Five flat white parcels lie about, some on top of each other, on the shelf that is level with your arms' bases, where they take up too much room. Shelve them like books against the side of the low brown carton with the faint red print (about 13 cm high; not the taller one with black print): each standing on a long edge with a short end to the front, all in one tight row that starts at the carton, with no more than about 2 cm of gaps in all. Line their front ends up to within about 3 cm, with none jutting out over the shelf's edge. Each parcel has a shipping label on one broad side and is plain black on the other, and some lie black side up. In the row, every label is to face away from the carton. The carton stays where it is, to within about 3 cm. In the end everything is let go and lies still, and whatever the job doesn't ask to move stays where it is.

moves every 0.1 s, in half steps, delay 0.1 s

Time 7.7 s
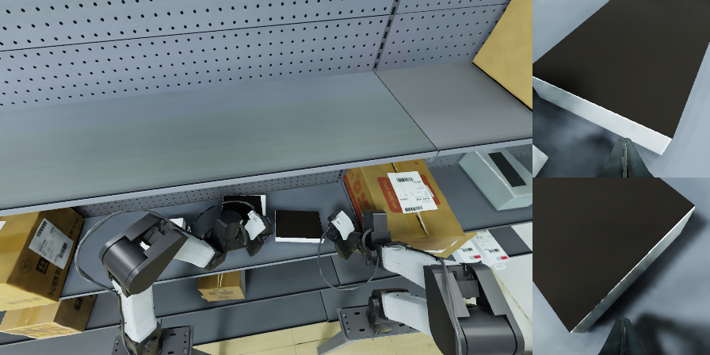C552 R549697341447568550569501572000 L503695344578548539545499411000

L498504498
hold
hold
hold
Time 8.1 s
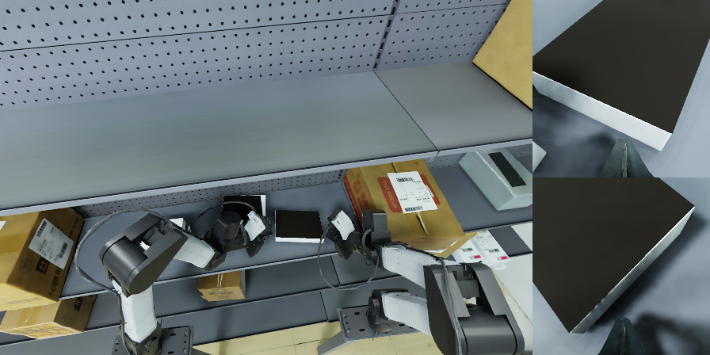C552 R549697341447568550569501572000 L502696343578549539545499411000

hold
hold
R494500499 L506498499
R488500498 L512498500
R478500501 L522498499
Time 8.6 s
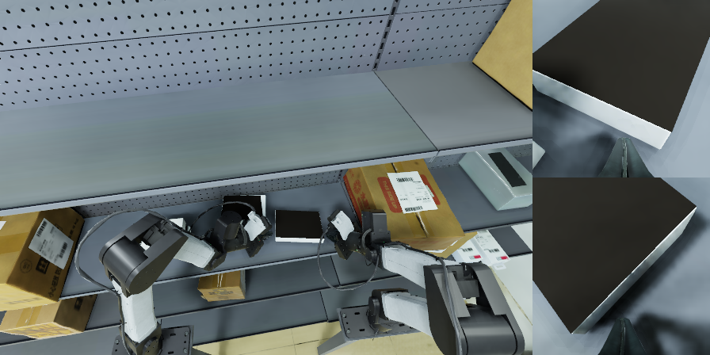C552 R549697341447568550569501572000 L502696343578549539545498411000

R473500502 L530498502
R469498506503496506500 L540494505505504495500
R465494507504492513500 L548490506508510489500
R465492503504488515500 L548488502508514487500
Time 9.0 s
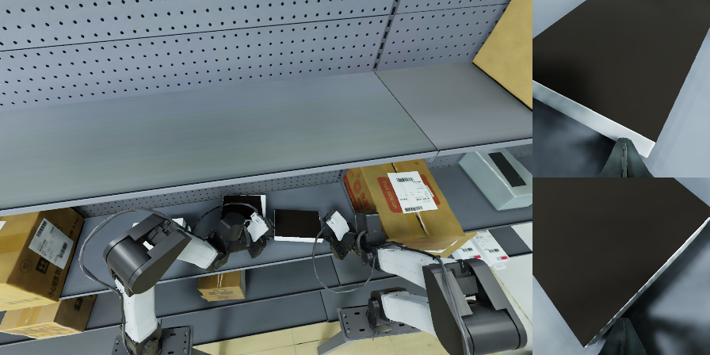C552 R546698341448569550570500572000 L504698343577550539546498411000

R464488497504484515500 L549482496508516487500
R463478491504482515500 L546468490508516487500
R461468487504482517500 L544456486508516487500
R461446487504480517500 L545432484508518487500
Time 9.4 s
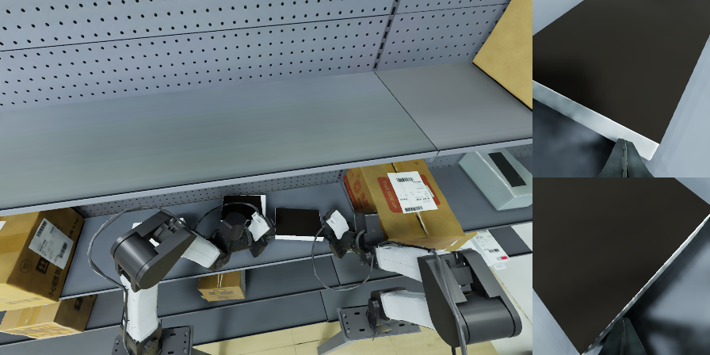C552 R546699342449569552571499571000 L505699344577549540546499411000

R461424487506480517500 L545408482510518485500
R465392489506480517500 L539370481508516485500
R469370492504482517500 L535336482510516483500
R469398488500482516500 L536354489513514482500
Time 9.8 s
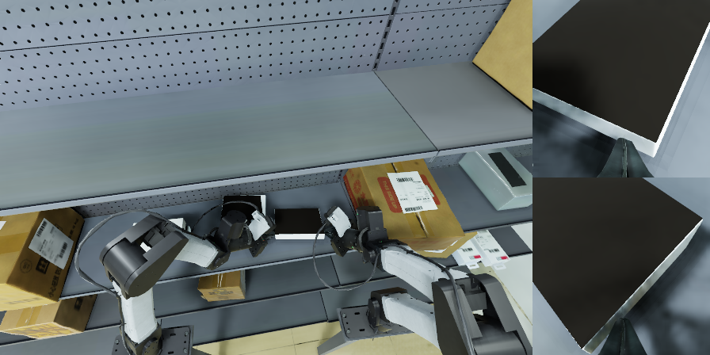C552 R546690343448567554571498571000 L505693343577551539546498411000

R475416476488482513500 L535360493503508480500
R478430467474482511500 L531374494491500481500
R479432473471484508500 L531382498481492477500
R480436481473484508500 L530386504477484473500
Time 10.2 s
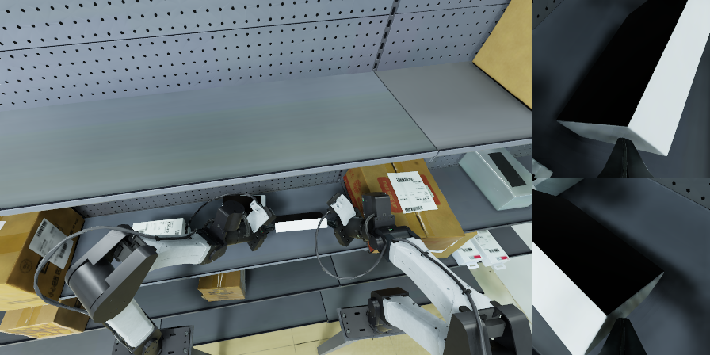C552 R546676344448568552571499571000 L505681342577551538548493413000

R481468477469484508500 L529414508474480470500
R483490476466486510500 L529434510469478472500
R483492478468486510500 L528438514470474470500
R484486484470488510500 L528434520472472470500
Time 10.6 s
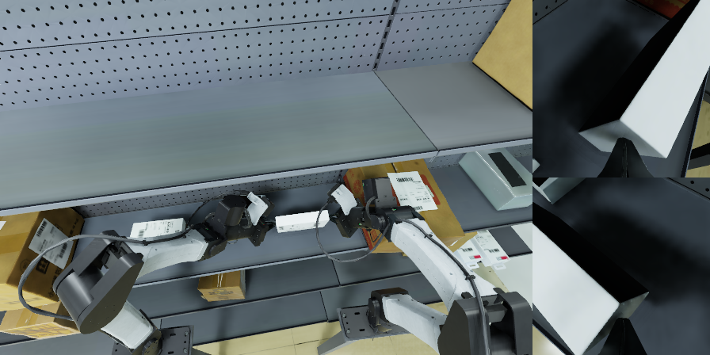C552 R547673344449576541570508571000 L505676342575554538558474423000

R483478490475488509500 L530436520472472468500
R483476492474488511500 L530440518472472468500
R485478490474490511500 L530444516470472470500
R485480488474490511500 L530448516470472470500
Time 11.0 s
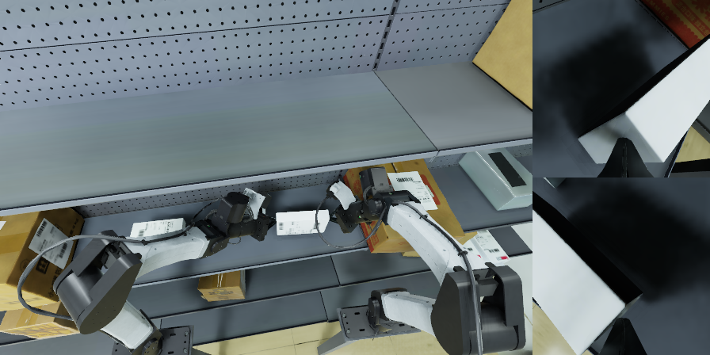C552 R548673345450582529570518569000 L506675344573555541567456440000

R484482486474490511500 L530452516470472470500
R483484488474492511500 L530460514468472471500
R483486488474492511500 L531466512468474471500
R486488486474492511500 L531468512468474471500
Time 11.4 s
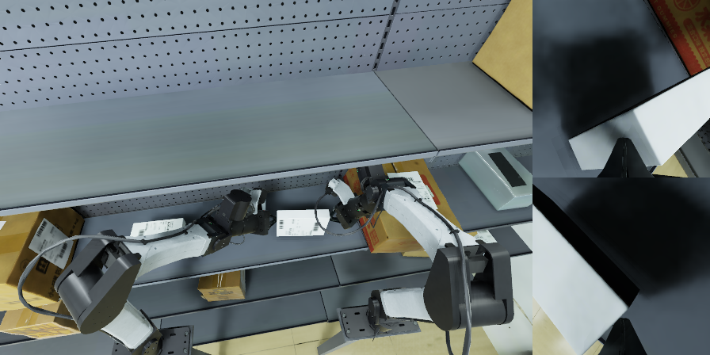C552 R548674345452586518570526567000 L506674346570557542571440462000

R488490486477494509500 L527470512473478474500
R492490485481494509500 L524472513481480479500
R496492485485496506500 L516476516490484485500
R500494486489498505500 L508482517497488492500
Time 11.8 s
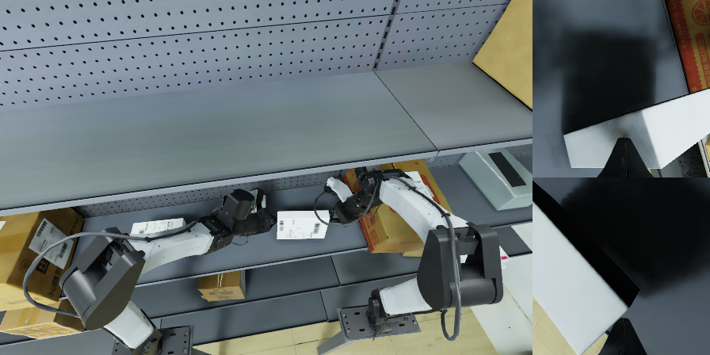C552 R548676344452588509570532564000 L506676346568560541571431483000

R504500488494498501500 L502492518501490496500
R507504491 L498502518502492498500
R509510491496500499500 L496508518504494501500
R512506489496498501500 L494500515504498497500
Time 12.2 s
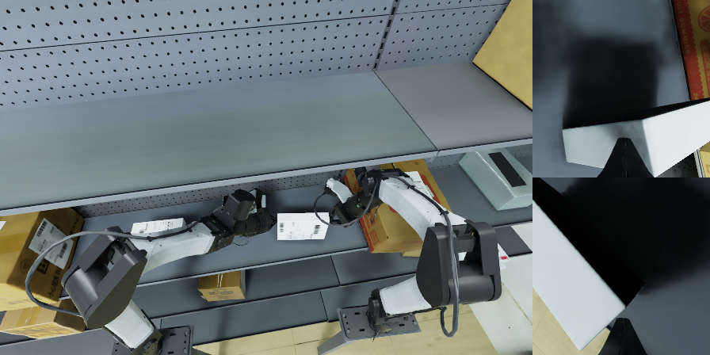C552 R549677344453588507570533563000 L506678346567561542571430488000

R513502492497496506500 L492490511507502495500
R517498492497496506500 L489486509507502495500
R517496490497496506500 L485486510507502495500
R514496486495496505500 L483482510507502495500
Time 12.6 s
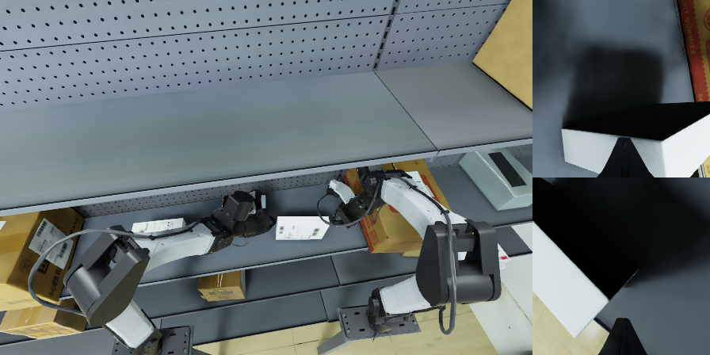C552 R551678344453588507570532563000 L505680347567562542571430489000

R514496484495496507500 L483478510509502495500
R512496483495496507500 L485472510509504495500
R508496483493496507500 L491468509511504495500
R500496482493496507500 L497466508511504493500
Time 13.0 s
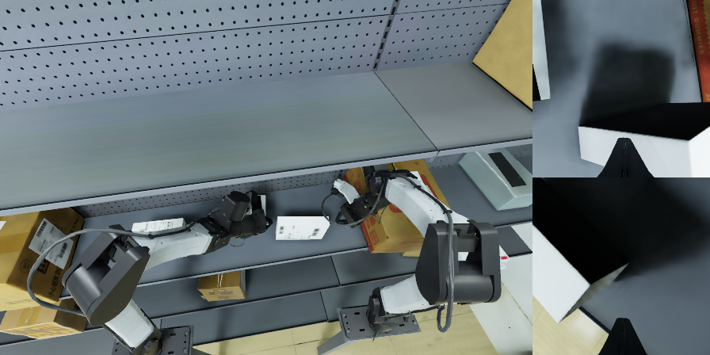C552 R554678344453588508570531564000 L502681347566562541571430491000

R496496481493496507500 L499468506511504495500
R496494483493498505500 L499470506511502495500
R496494483493498505500 L499468506511502495500
R496494483493498505500 L499472506509502495500
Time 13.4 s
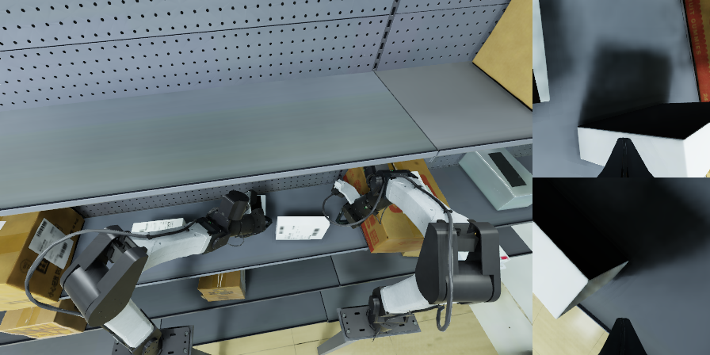C552 R555678344453588508570532564000 L502680347567561542571430489000

R498494488495498505500 L499482506506502497500
R499496492 L499494504
R498496498
hold
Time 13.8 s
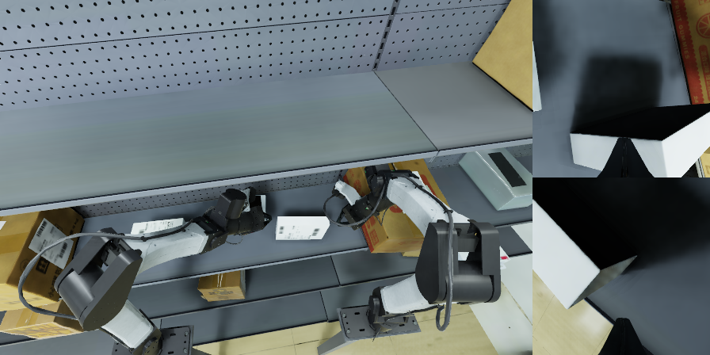C552 R554678342451587505568535564000 L502677348568559543569429486000

hold
hold
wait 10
R502500500508486499540
R502500500516472498540
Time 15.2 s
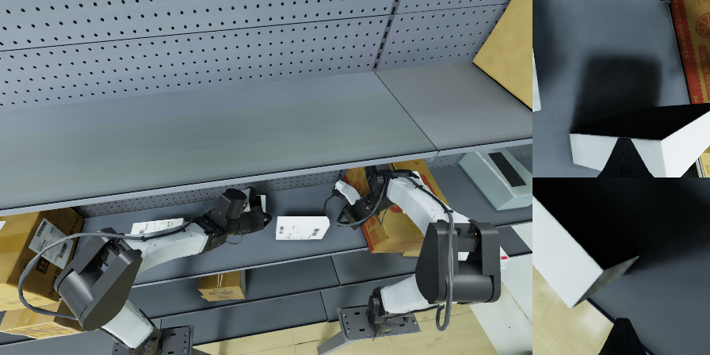C552 R554677342451587505568535565007 L502677348569559543569429486000

R500500500523460497540
R500500500527454498530
R500500500527452496522
R500502500529450496507
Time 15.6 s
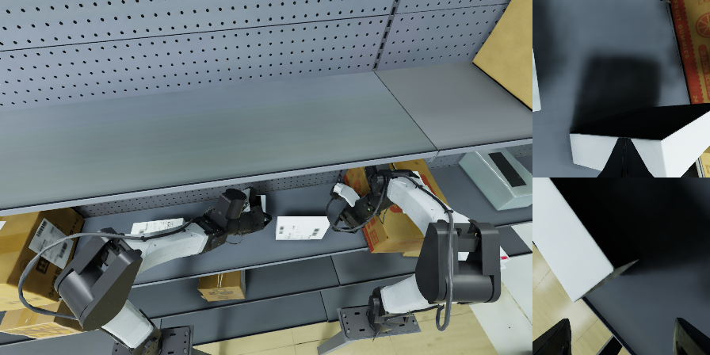C552 R554677342451587505556527578064 L502677348569559543569429486000

R500502500529448496500
R502502500529448496500
R502502498529448496500
R502502498529448496500
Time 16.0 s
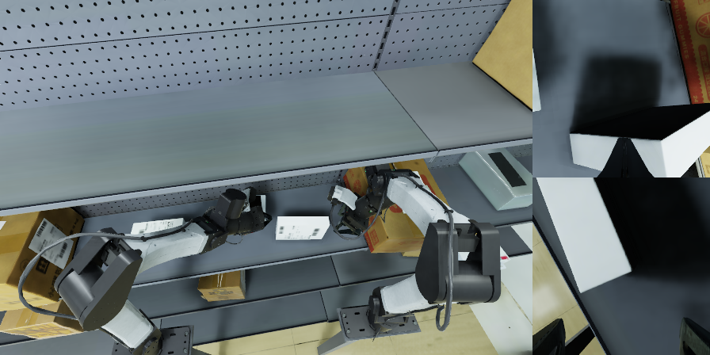C552 R554677342451587505533513594068 L502677348569559543569429486000

R500502498529448496500
R500502498529448496500
R490500501518460498500
R479500503508472499500
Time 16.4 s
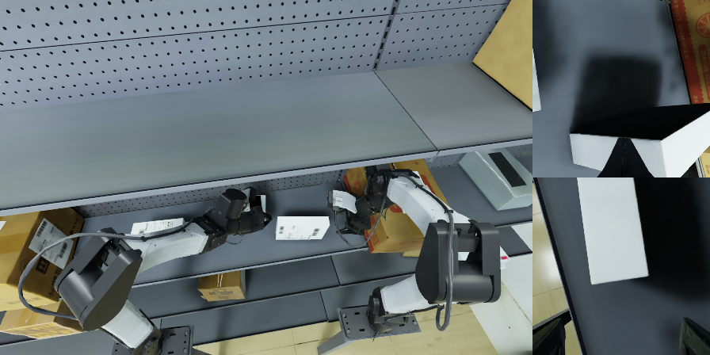C552 R554677342451587505513501599068 L502677348569559543569429486000

R451500506498484500500
R429504501494490499500
R442506498492496499500
R449508501494504499500
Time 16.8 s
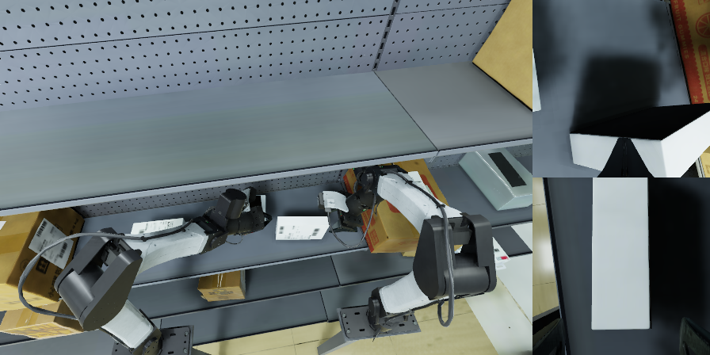C552 R547677343450587501500499600068 L502677348569559543569429486000

R457510506496508499500
R457510506498508500500
R457512502498506498500
R469512502496506497500
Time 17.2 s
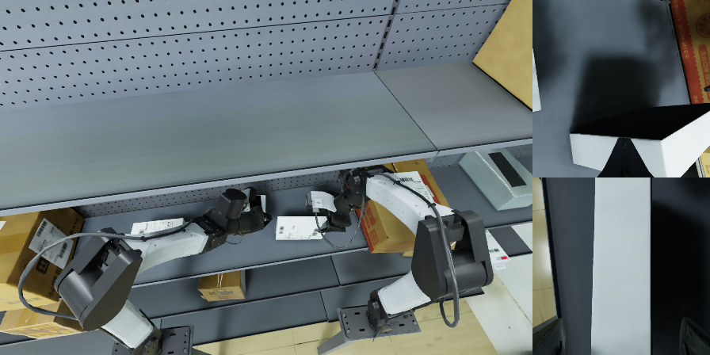C552 R539677343449586500499499600068 L502677348569559543569429486000

R478514501497506496500
R484514502497506496500
R484512502497506496500
R486512502499506496500
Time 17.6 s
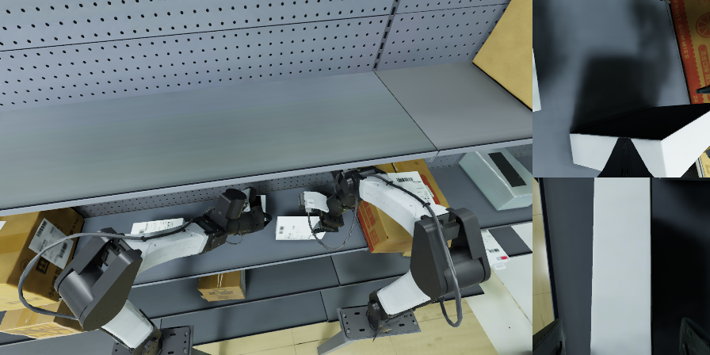C552 R534677343449586500500500600068 L502677348569559543569429486000

R485512504499506496500
R487512504499504496500
R494512503499504496500
R498510502499504496500
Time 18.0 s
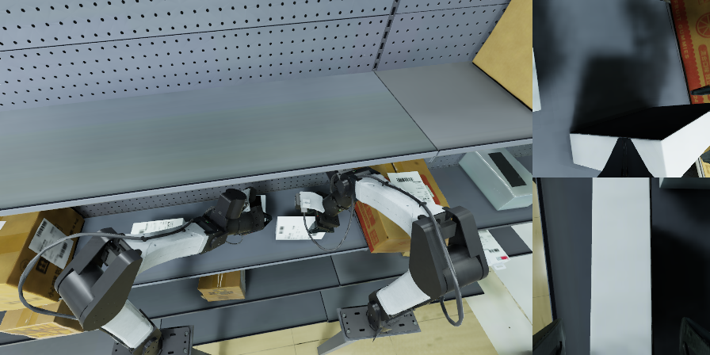C552 R531678343449586500501501600068 L502677348569559543569429486000

R502508502501504496500
R502508502501504494500
R502508502501502494500
R502508500
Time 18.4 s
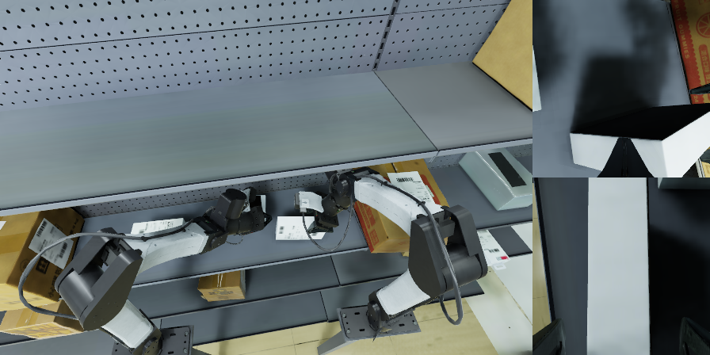C552 R531678344449586500501501600068 L502677348569559543569429486000

R502506500
R502506500
R502504498
R502504498
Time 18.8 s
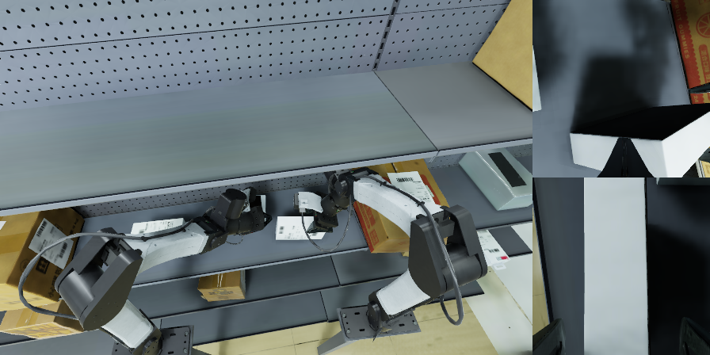C552 R531678344451587501502500600068 L502677348569559543569429486000

R501504496
R500502498
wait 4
R500502498498500502460 L492490499
R500502498498500502460 L484482500
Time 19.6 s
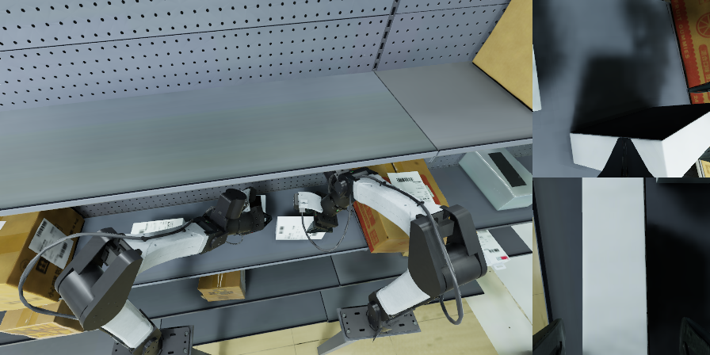C552 R531679344451587501502500600058 L502677348569559543569429486000

R500500498498500502460 L454478498504500503500
R500500498498500500469 L428472494510500503500
R500500498498500500474 L417468489513502506500
R500500498498500500474 L415470485515504506500
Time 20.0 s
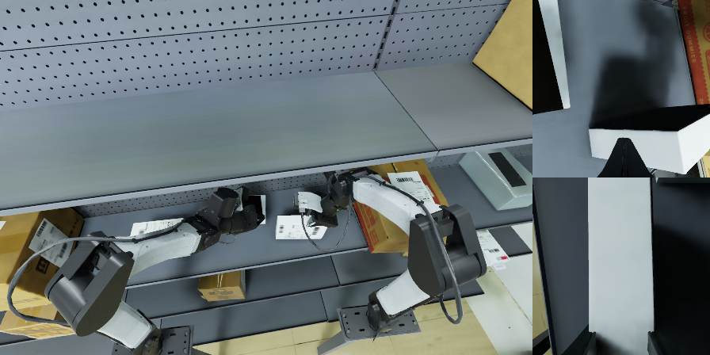C552 R531679344451587501502500600027 L494676349566560545571430488000

R501500496498500500474 L418478483517508508500
L414486480517508510500
L438488482513508510500
R500494498 L440486482513510510500
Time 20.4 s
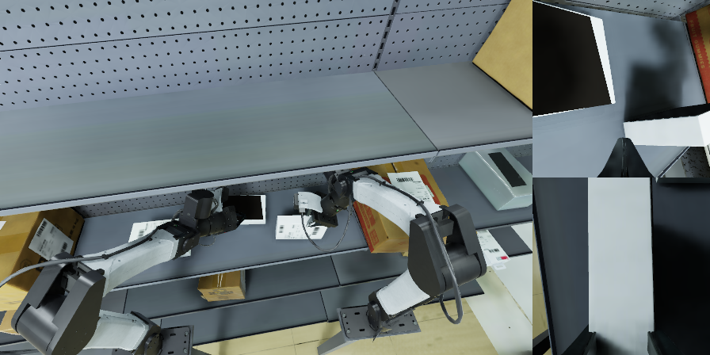C552 R531679344451587501502500600026 L479674348564559550573434485000

R500486498 L434486481515510510500
R502480498 L416488479515508510500
R500480500 L438490480513508508500
R507478507504510501490 L442490478513510508500
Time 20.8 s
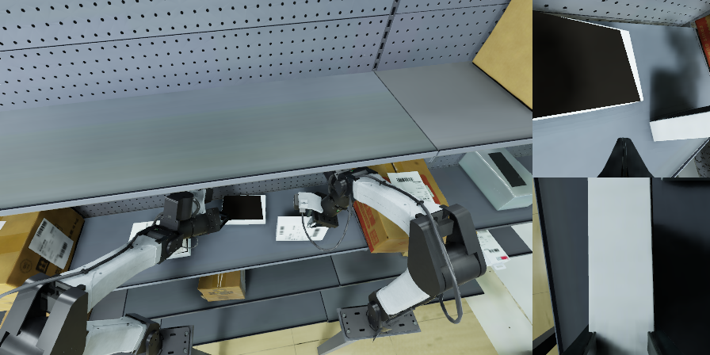C552 R532679343452588498502503600026 L467672348561558554576438482000

R512478516508518501490 L438492478513512510500
R517476521510524499490 L420492477515510510500
R516476518512522500490 L442490478513510508500
R519478523514524500490 L447492475513514508500
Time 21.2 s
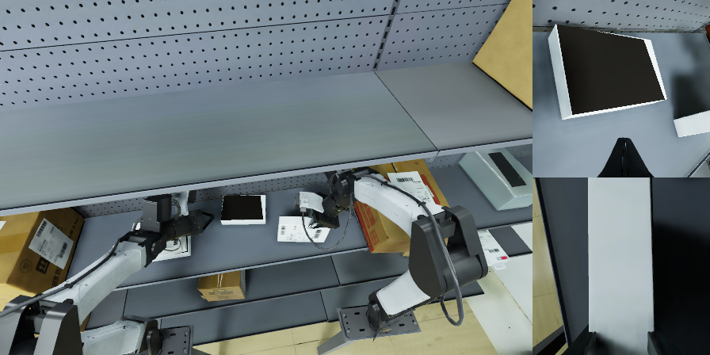C552 R533678342453588499508505600026 L455671347558557558579442479000

R521482525516528500490 L443494474513514508500
R527482528516534498490 L427492474513512510500
R521482527518528498490 L449492475511512508500
R522480531518528498490 L453492474513516508500
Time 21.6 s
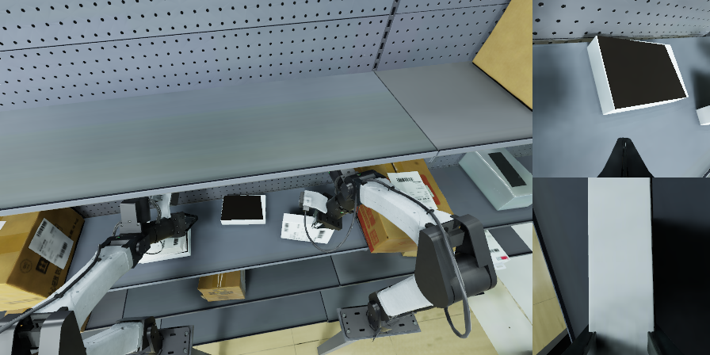C552 R536678342455589505520505598026 L442671346555557561581446477000

R524482533518530498490 L447492475515516508500
R528482534519534496490 L429488476517512508500
R524482531519530496490 L454486480515514508500
R526482534519530496490 L458484482515516508500
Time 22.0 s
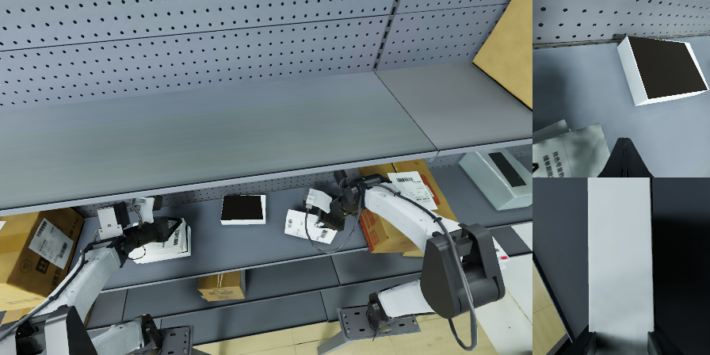C552 R539678343457590512532503595026 L430672344553557563583451475000

R530484534519534496490 L450482485517516508500
R533484537519536494490 L429482486517512508500
R528484534519530494490 L451482487515514506500
R530484534519532494490 L457482486515516506500
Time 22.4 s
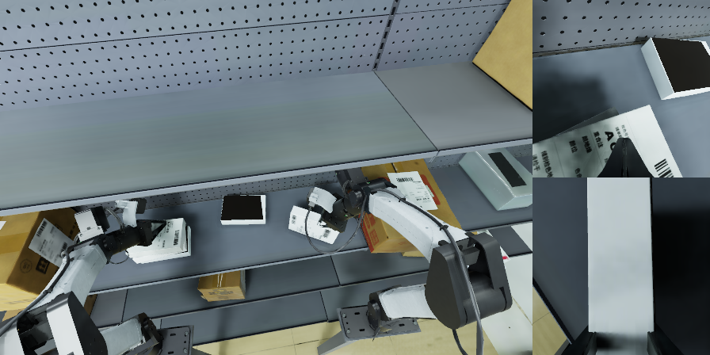C552 R541678344460590518544501590026 L418672342550556566585456472000

R532484535519534494490 L452482485517516506500
R538484535519538492490 L433482487519512507500
R534482535519532494490 L453482488518512504500
R534484535519534494490 L459482488518514504500
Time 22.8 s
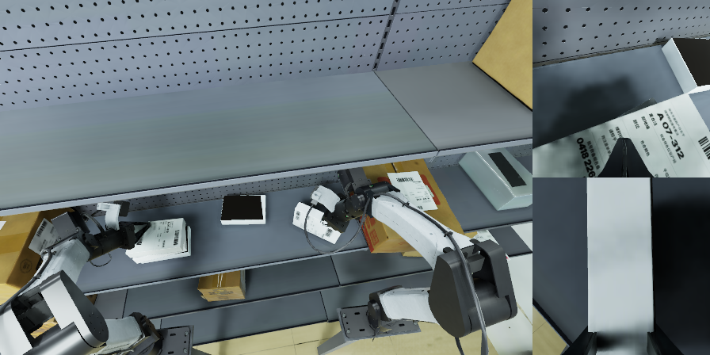C552 R544678345465590524555499584026 L406672341548555569587461470000

R537484537519536492490 L453480488518514504500
R539484538519538492490 L433480487520512505500
R538482535519534491490 L453480488518512504500
R544484536519540491490 L465480487516512502500
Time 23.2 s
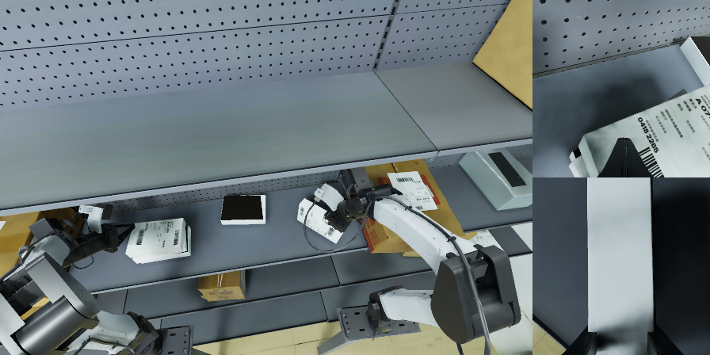C552 R547678347469590530565497576026 L394672340547553571588467466000

R551484539520548489490 L469478488516512502500
R559484540522556487490 L477480491514508500500
R567484541522562485490 L495480493510508497500
R571484540522564485490 L515480496509508495500
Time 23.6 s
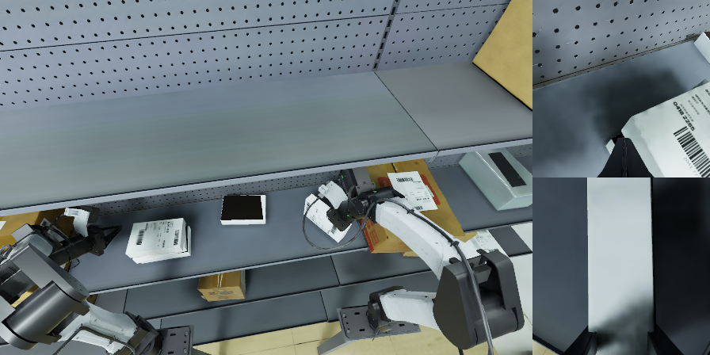C552 R551678349477590536577494563026 L386671339546551572589473463000

R573484540520566485490 L516480498507506493500
R574484538520566485490 L514482500505504493500
R574484536521566483490 L514482500505504491500
R574486536520564485490 L510484499505504493500
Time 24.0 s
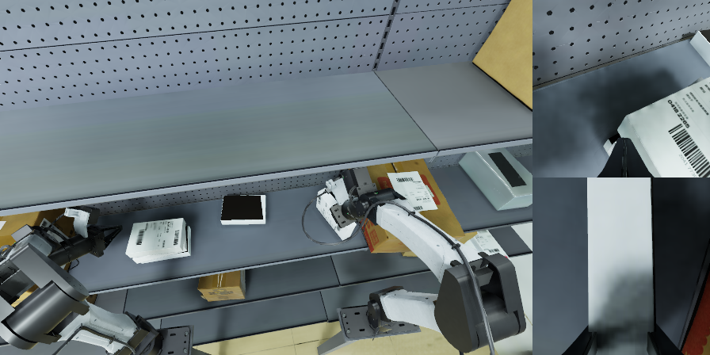C552 R557678351492590543591488541026 L387671339548550572588473460000

R572488534520560487490 L508488501503502494500
R557488530518546488490 L504494501
R555490528515532490490
R549492523515522490490
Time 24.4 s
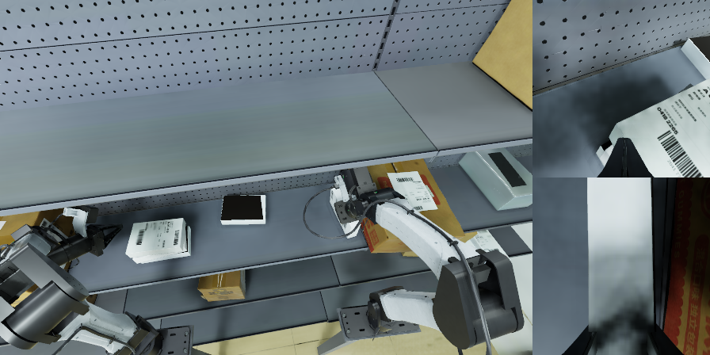C552 R564678354505589546597484520026 L388669339550548572587472459000

R550492521513516490490
R542494520513512490490
R540494515511510491490
R538498515511508491490
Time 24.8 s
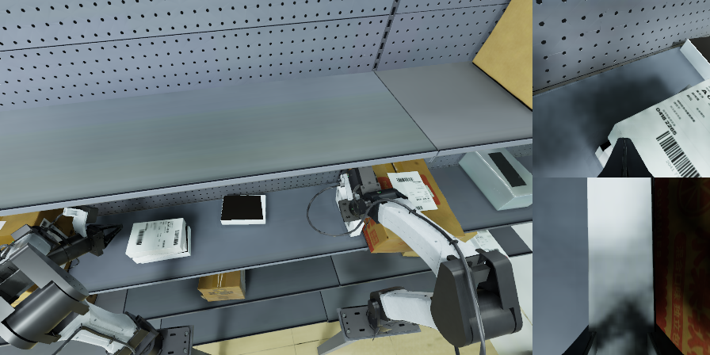C552 R568678355508588547598484513026 L388669339550547572587472459000

R535498513509506491490
R527500510509504491490
R523502507507504491490
R521500507507504491490
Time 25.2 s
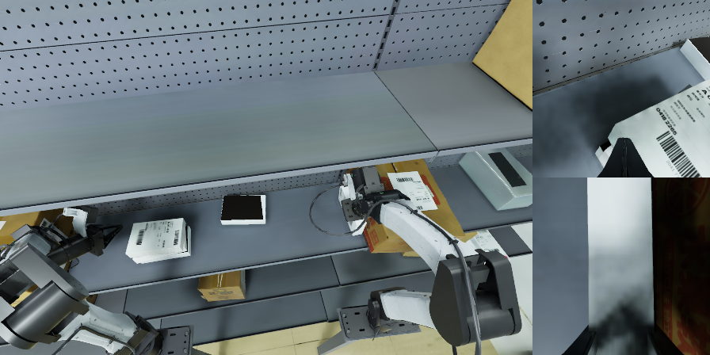C552 R570679356509587548598483512026 L388669339550547572587472459000

R521498507507504491490
R521498507507504491490
R521498507507504491490
R521498507507504491490
R521498507507504491490
R521498507507504491490
R521498507507504491490
R521494507507504491490
R521488507507504491490
R521484507507504491490
R523482507507504491490
R523482507507504491490
R523482507505504491490
R523486507505504491490
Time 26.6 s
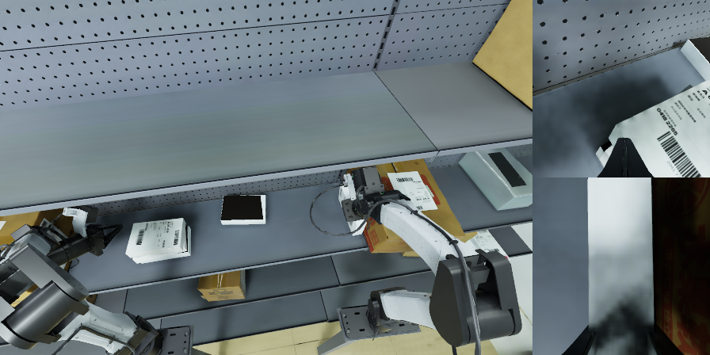C552 R570679356509587548598483512026 L388669339550547573587472459000

R523490507507504491490
R521494507507504491490
R521498507507506491490
R521498507507506491490
R521498507507506491490
R521498507507506491490
R521498507507506491490
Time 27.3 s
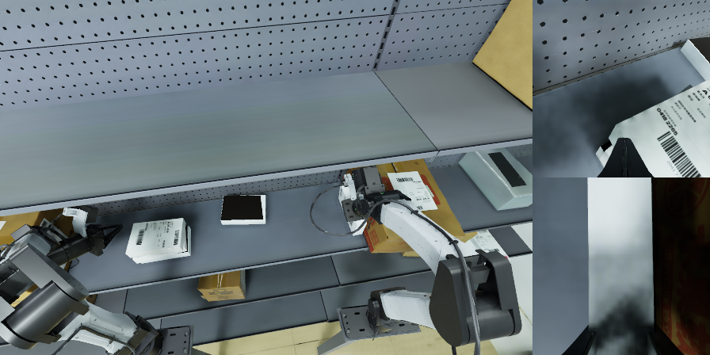C552 R570679356508587548598484512026 L388669339550548572587472459000

R521498507505506491490
R521496507505506491490
R521496507505506491490
R521496507505506491490
R521484507506506489490
R521472507506506489490
R521466507506506487490
R521460507506504487490
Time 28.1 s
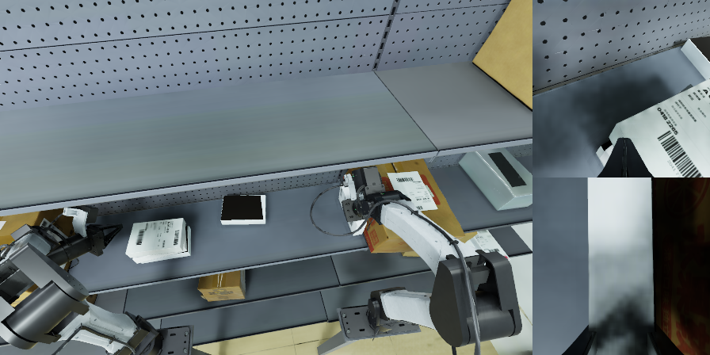C552 R571679356509587548598483512026 L388669339550548572587472459000

R517462508508504487490
R515466510510502489490
R510474513511502491490
R512480516511502491490
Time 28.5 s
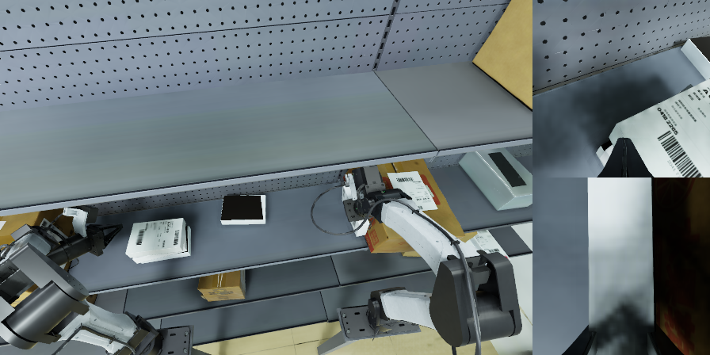C552 R572678355512588546597480512026 L388669339550548572587472459000

R510480515511502493490
R510486515511502493490
R510492515511502493490
R508496515511502493490
R508498515511502493490
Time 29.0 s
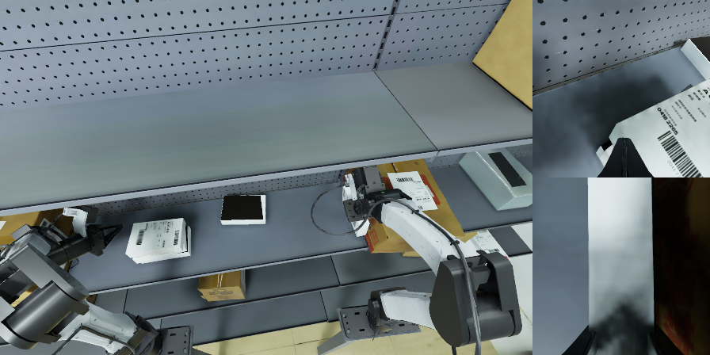C552 R572679355513588547597480511026 L388669339550548572587472459000

R508496513509502493490
R511494512509502493490
R511492510507502493490
R511492510507502493490
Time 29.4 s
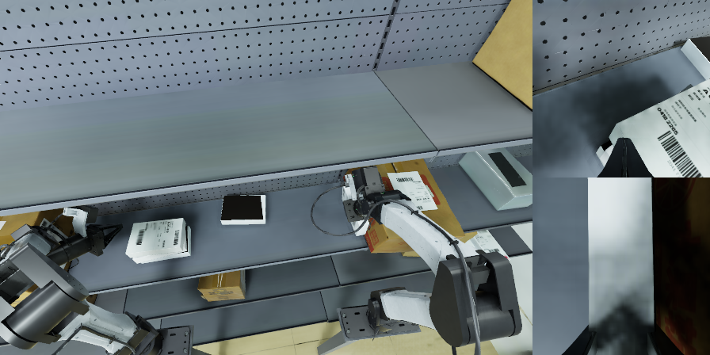C552 R572679356513587548597480511026 L388669339550548572587472459000

R511492510507502493490
R511492510507502493490
R511494510507502493490
R509492509507502495490
R509494509507502495490
R509494509507502495490
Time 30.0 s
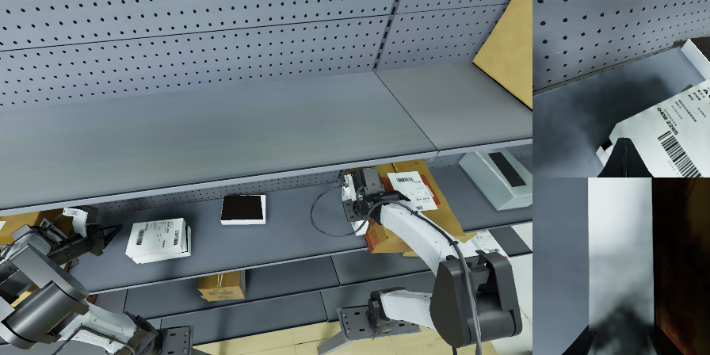C552 R572679356513586548597479511026 L388669339550548572587472459000

R509494509507502495515
R509494509505502495515
R509494509505502495513
R501492508
R497492508
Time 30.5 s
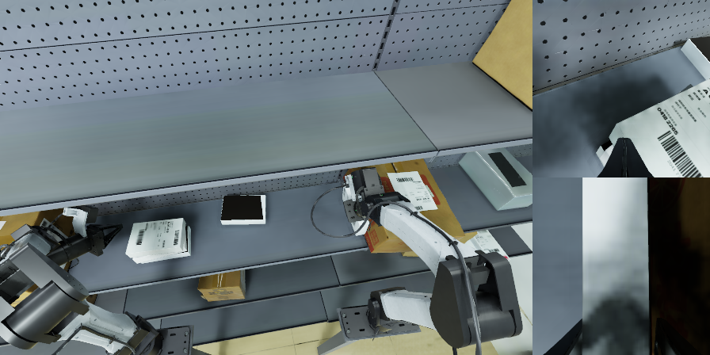C552 R574679356517585549596475510039 L388669339550548572587472459000

R495494505
R493486505
R492480503
R485454504504500503500
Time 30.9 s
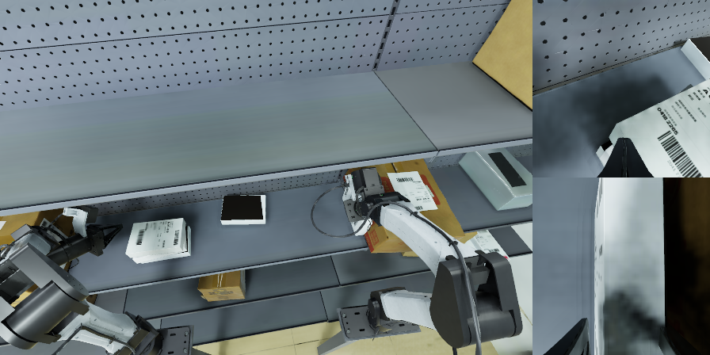C552 R574679356517585550596475510039 L388669339550548572587472459000

R480430501506500503500
R470406498512500502500
R461392493514500500500
R444420484514502500500
